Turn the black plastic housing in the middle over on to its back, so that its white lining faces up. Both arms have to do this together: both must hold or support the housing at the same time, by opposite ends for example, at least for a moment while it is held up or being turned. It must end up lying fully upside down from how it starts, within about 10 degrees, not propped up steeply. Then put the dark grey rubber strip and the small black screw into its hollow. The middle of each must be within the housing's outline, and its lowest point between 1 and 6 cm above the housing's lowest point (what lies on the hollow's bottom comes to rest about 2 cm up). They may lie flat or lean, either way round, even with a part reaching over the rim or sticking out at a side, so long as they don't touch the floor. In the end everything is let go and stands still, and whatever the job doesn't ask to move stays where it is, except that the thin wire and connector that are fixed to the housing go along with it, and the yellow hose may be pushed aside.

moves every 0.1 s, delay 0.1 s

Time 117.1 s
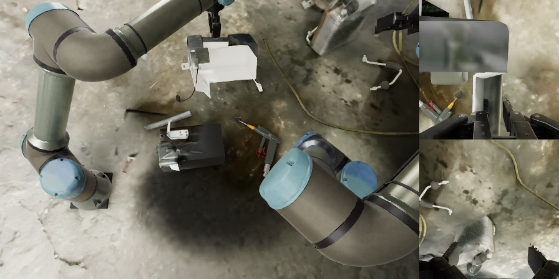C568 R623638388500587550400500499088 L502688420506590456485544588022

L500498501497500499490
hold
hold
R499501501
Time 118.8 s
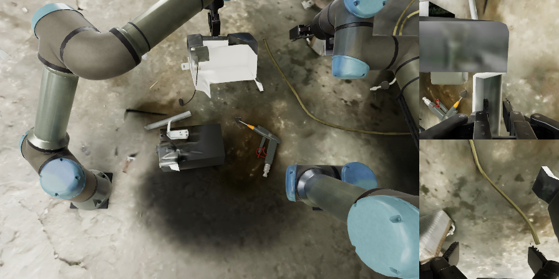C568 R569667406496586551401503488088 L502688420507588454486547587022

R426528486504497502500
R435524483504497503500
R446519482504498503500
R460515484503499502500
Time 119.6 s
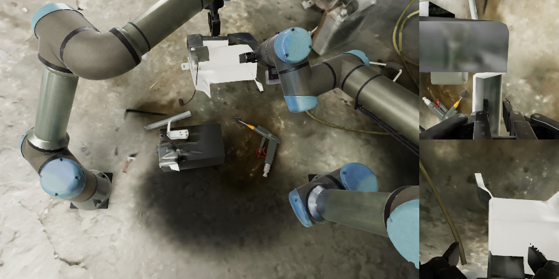C568 R538678397491582556401500484088 L502688420507588454486547587022

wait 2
R500504503501500500492
R499509506501500500492
R499513508501500500485
R499513509500499500492
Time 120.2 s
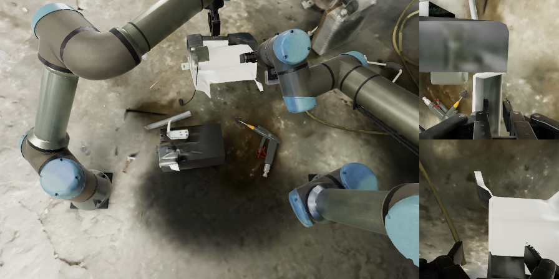C568 R538681399491582557401500484080 L502688420507588454486547587022

R500508505500499500493
R500508505500500500491
R500508504501500500492
R500509505501500500492
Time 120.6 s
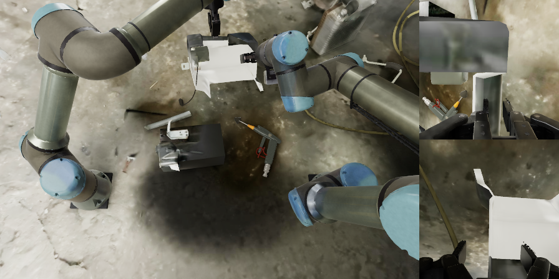C568 R538683401490581558401500484064 L502688420507588454486547587022

R500508504500500500492
R499507505500500500492
R499508505500500500492
R499505504
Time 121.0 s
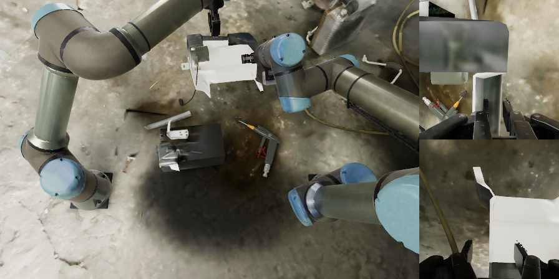C568 R538686403490581558401500483057 L502688420507588454486547587022

R500506503500500500492
R500505503500500500492
R500506503500500500492
R500505503
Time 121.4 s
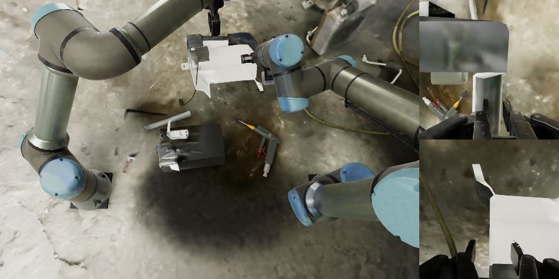C568 R537687404490581558401500484048 L502688420507588454486547587022

R500505503
R500504502
R499504501500500500492
R499504501500500500492
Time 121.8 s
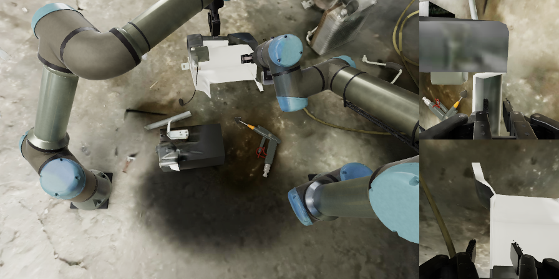C568 R537689405490581558401500484048 L502688420507588454486547587022

R499504502500500500493
R500503502
R500503501
R500503501
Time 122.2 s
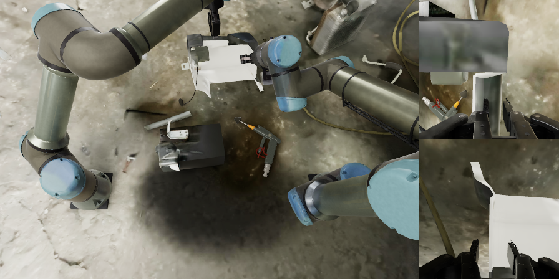C568 R537690406490580559401500484040 L502688420507588454486547587022

R500504501
R500504501
R500503501
R500503501
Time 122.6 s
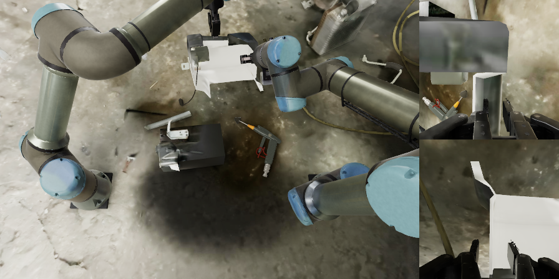C568 R537690406490580559401500484040 L502688420507588454486547587022

R500503502500499500460
R500503502500499501460
R500503501500500500461
R500503500500500500478
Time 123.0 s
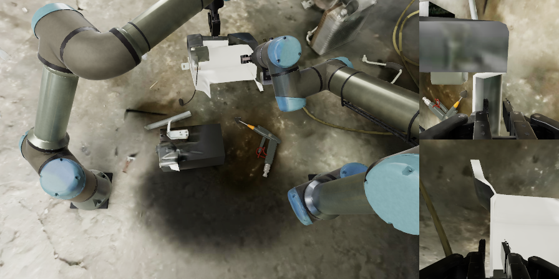C568 R537691407490580559401500483016 L502688420507588454486547587022

R499502500500500500491
R499501500500500500491
R499501500500500500491
hold
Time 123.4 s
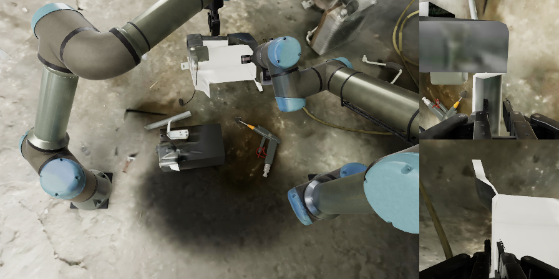C568 R537691407490580559401500483010 L502688420507588454486547587022

hold
hold
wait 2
L501500499500500500538
L501499500500500500538
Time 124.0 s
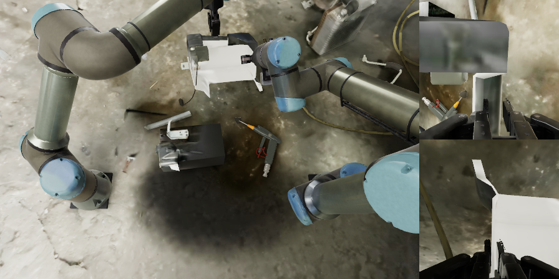C568 R537691407490580559401500483010 L502688420507588454486547587022

L501499500500500500538
L500500500500500500530
L499500501500500500518
L499497502500500500505
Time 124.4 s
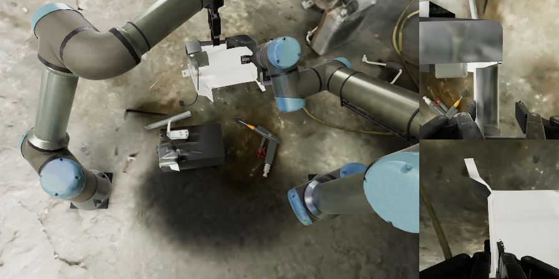C568 R537692407490580559401500483010 L502688420508588454486547587060

L499490505
L498488508
L498487509
L498488509
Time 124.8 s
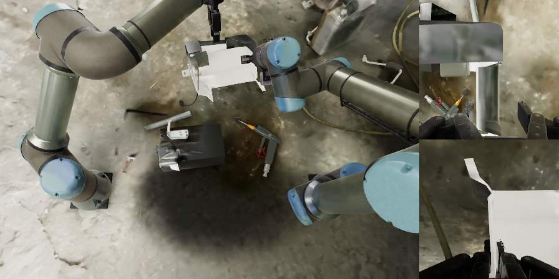C568 R537692407490580559401500483010 L502683422508588454486547587060

L498487509
L498488509
L498487509
L498488509
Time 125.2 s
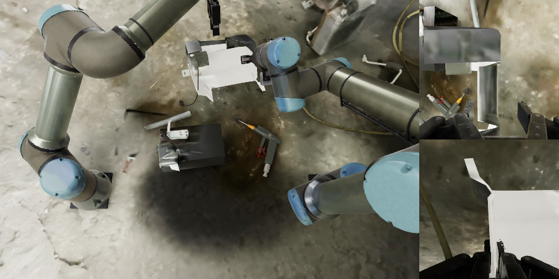C568 R537692407490580559401500483010 L501678425508588454486547587060

L498493506
L498498503
L499502501
hold
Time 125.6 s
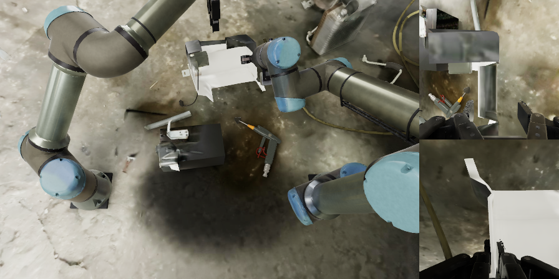C568 R537692407490580559401500483010 L501676426508588454486547587060

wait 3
R502502504494500499491
R504505509488500499491
R505507513484500498491
R505508512484500498491
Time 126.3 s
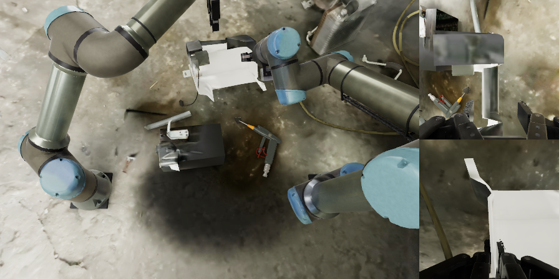C568 R538693409491587549401499483010 L501676426508588454486547587060

R505508511484500497491
R506508512483500498491
R505509512484500498491
R505509512484500498491
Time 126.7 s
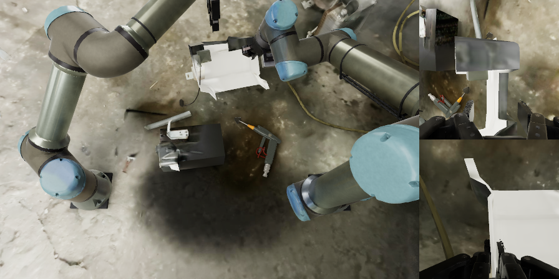C568 R540696414494595531401499484010 L501676426508588454486547587060

R504509510484500497491
R505509511483500497491
R505510510484500498491
R505510510484500498491
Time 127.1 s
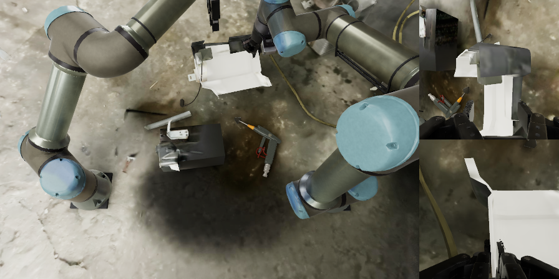C568 R541699417498599511401500484010 L501676426508588454486547587060

R504510509484500498491
R504510510483500498491
R505511509483500498491
R505512509484500498491
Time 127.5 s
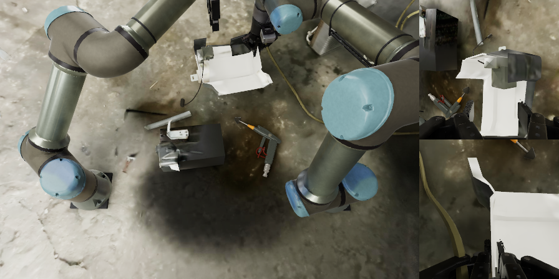C568 R543703421501600491401500484010 L501676426508588454486547587060

R504512508484500498491
R504513507484500498491
R503512507483500498491
R503513506483500498491
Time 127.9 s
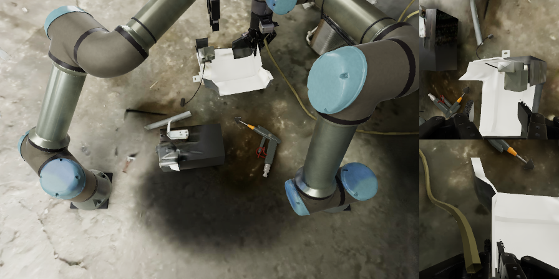C568 R544707424505596472401500484010 L501676426508588454486547587060

R503513506483500498491
R503514504484500498491
R503515504490500499491
R502515504495500499491
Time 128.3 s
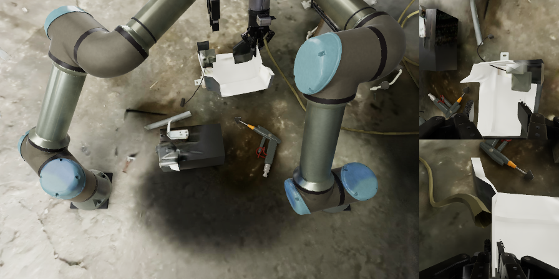C568 R545712426507589454401500484010 L501676426508588454486547587060

R502516503
R501516502
R501516501
R501516500
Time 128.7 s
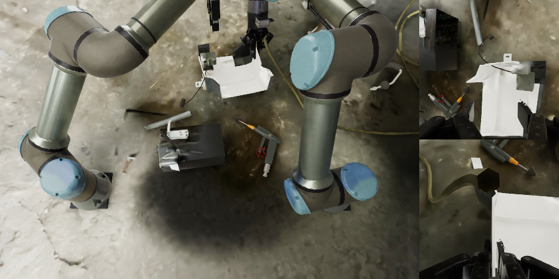C568 R545717427508588454401500484010 L501676426508588454486547587060

R501514499
R501512499
R501510499
R501509499
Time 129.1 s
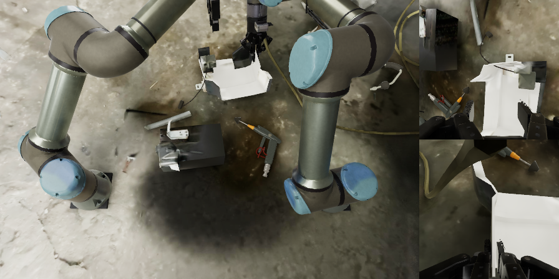C568 R545721427508588454401500484010 L501676426508588454486547587060

R501507499
R501506499
R500505499500500501531
R500504498500500501531
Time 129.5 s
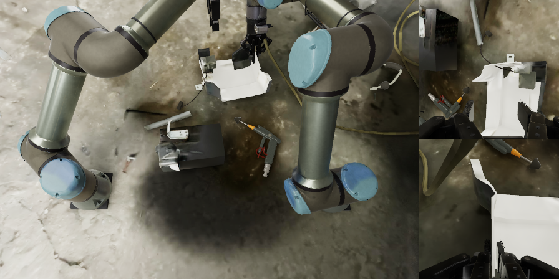C568 R545723428508588454401500484010 L501676426508588454486547587060

R500502498499500500531
R501499499499500500519
R501499499499500500506
hold
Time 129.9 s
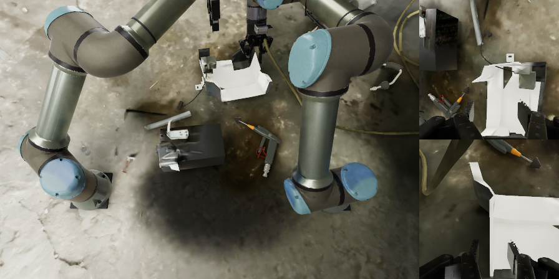C568 R545724427507588454401500484040 L501676426508588454486547587060

R500497499
R500494500
R500488500
R500484501
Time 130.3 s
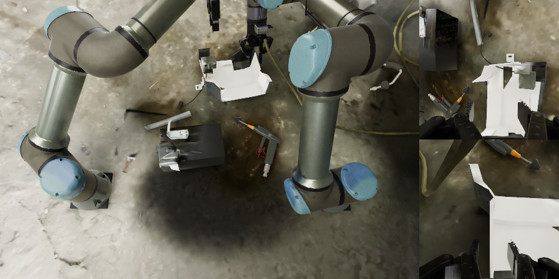C568 R545722427507588453401500484040 L501676426508588454486547587060

R500482500
R500482500
R500482500
R500482500
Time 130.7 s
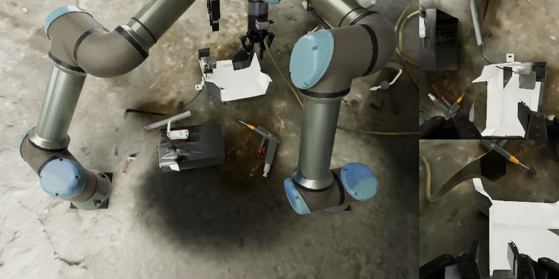C568 R545716427507588453401500484040 L501676426508588454486547587060

R500483500
R500483500
R500482501
R500482500
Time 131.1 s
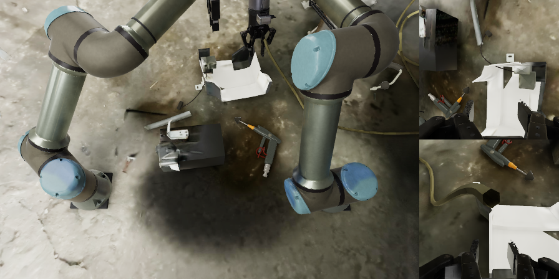C568 R545711427507588453401500484040 L501676426508588454486547587060

R500488500
R500494500
hold
hold
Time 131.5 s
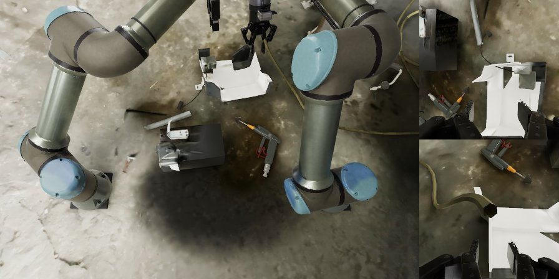C568 R545708427507588453401500484040 L501676426508588454486547587060

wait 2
R510498500501500501500
R535494499504502505500
R566490495507505510500
R587488488510507513500
R589491481512506512500
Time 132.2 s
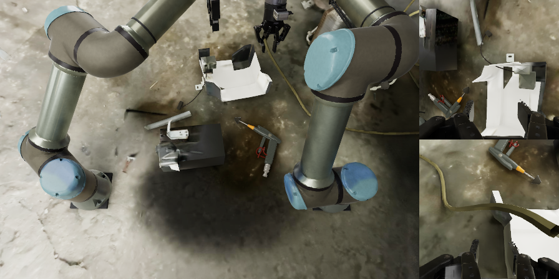C568 R564705426496591459401491489040 L501676426508588454486547587060

R576495477512505510500
R551498481509503506500
R523499490504502503500
R505500498
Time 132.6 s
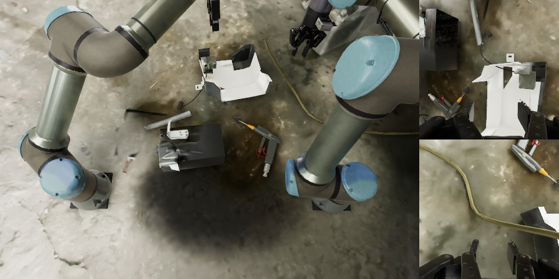C568 R586704420486594471402483492040 L501676426508588454486547587060

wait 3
R505502501
R518508503503501502500
R539515506507502504500
R560523507512503506500
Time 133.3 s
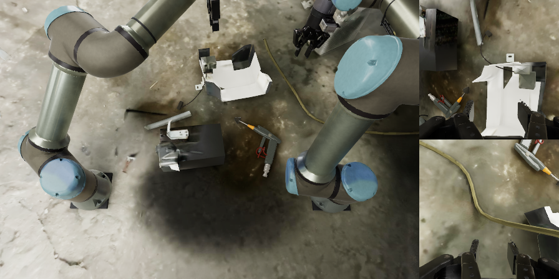C568 R591706421483595474402480492040 L501676426508588454486547587060

R577527505515504506500
R590530499518504505500
R598531490520504503500
R602530481522504501500
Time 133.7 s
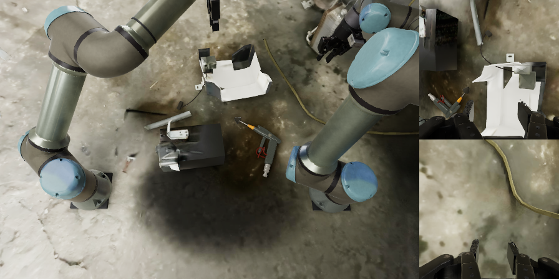C568 R622716422476597495403475492040 L501676426508588454486547587060

R601529470523504497500
R597525461522504494500
R587521455520503491500
R576516452518503489500
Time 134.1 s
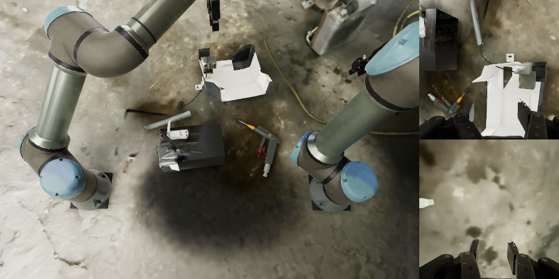C568 R653725413480596520402481491040 L501676426508588454486547587060

R561512453515502488500
R548509457512502489500
R534506466508501491500
R520503478505501494500
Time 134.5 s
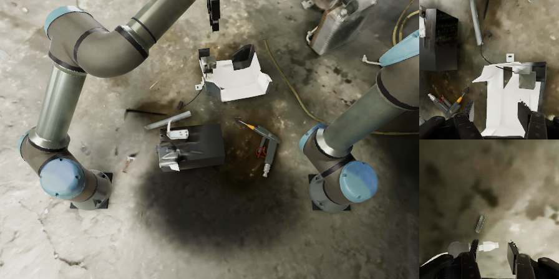C568 R677730396494592539400497492040 L501676426508588454486547587060

R508501490502501497500
R502500498
hold
hold
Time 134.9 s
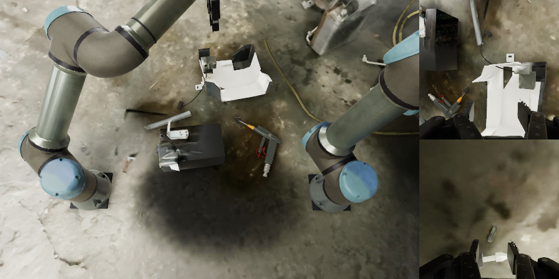C568 R679730393497591541400500493040 L501676426508588454486547587060

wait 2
L500502498
L501504495501500501500
L501506491503499502500
L502506488504499503500
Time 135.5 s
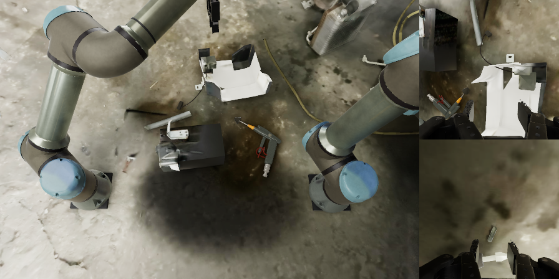C568 R679730393497591541400500493040 L501678425507589455485546588060

L501510485504499503500
L500512482505499503500
L498515478506499503500
L495517474507499503500
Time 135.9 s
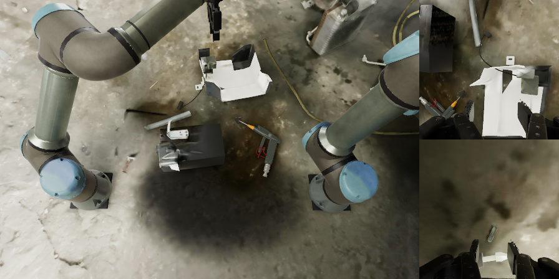C568 R679730393497591541400500493040 L501683419504592460482540590060

L492520472507499503500
L489522469507498503500
L485525467508497503500
L481527464508497502500
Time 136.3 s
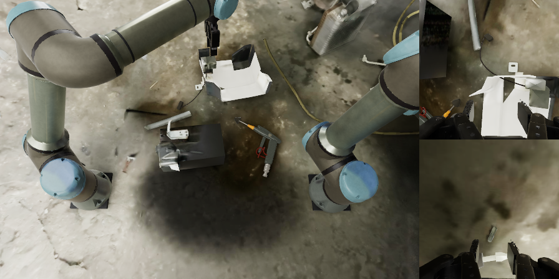C568 R679730394497591541400500493040 L498690411501594467479532592060

L476529462509497502500
L473530461508497502500
L469532460509497502500
L466532461508497501500
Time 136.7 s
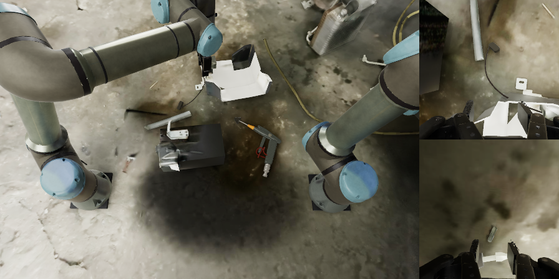C568 R679730394497591541400500493040 L488703395498598478473520594060

L463532462508497500500
L461532463508497500500
L460531465508497500500
L460529467507497500500
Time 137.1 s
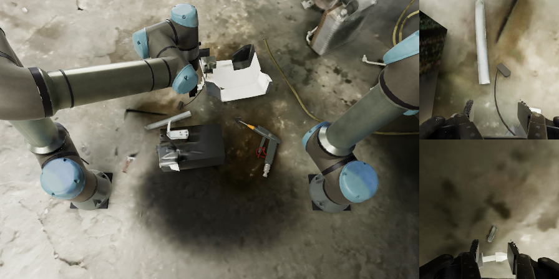C568 R679730394497591541400500493040 L474715381498599489470510595060

L461527471506496499500
L463525473506497499500
L466522477506497499500
L471519480505498499500
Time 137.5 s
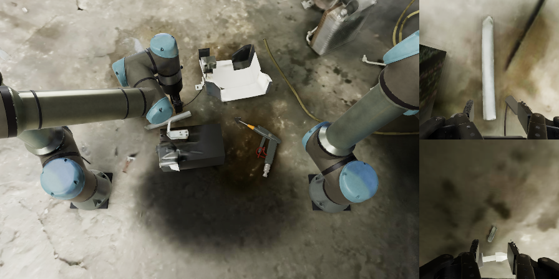C568 R679730394497591541400500493040 L461725371499600496466503594060

L476515485504498499500
L482511489
L489506493
L495502496
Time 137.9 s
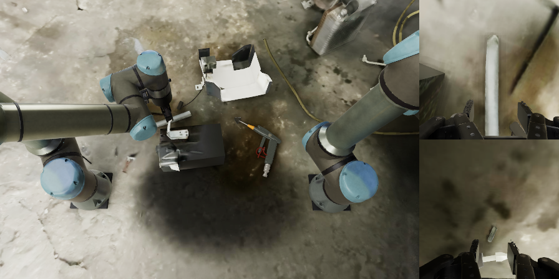C568 R679730394497591541400500493040 L454730367500600500464500593060

hold
hold
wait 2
L500505499
L499511499
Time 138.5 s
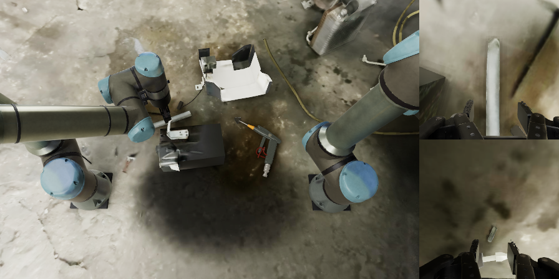C568 R679730394497591541400500493040 L453730366500600500464500593060

L499516499500500500495
L499516499500500500495
L499516499500500500492
L498516499
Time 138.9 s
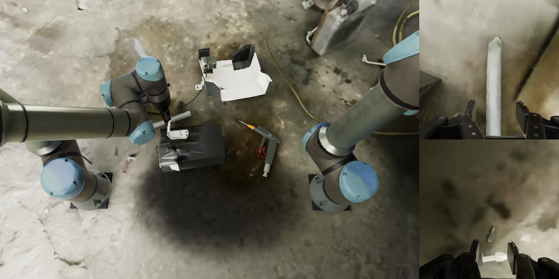C568 R679730394497591541400500493040 L453735366500600500464500593055

L498516499500500500495
L498516499
L499514499
L499512499
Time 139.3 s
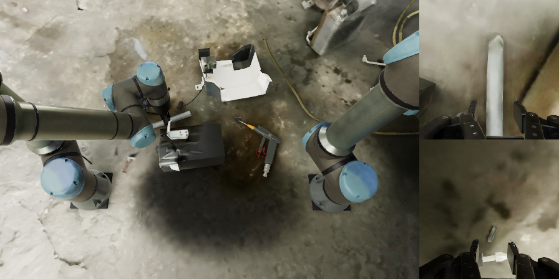C568 R679730394497591541400500493040 L452741366500600500464500593050

L499508500
L499506500
L500504500500500501460
L500503500500500501460
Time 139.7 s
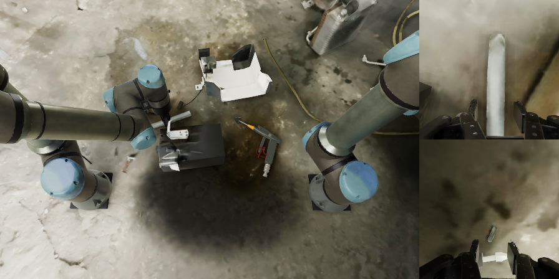C568 R679730393497591541400500493040 L452743366500600500464500593050

L500501500500500500460
L500499500500500500465
L500499500500500500478
L500499500500500500478
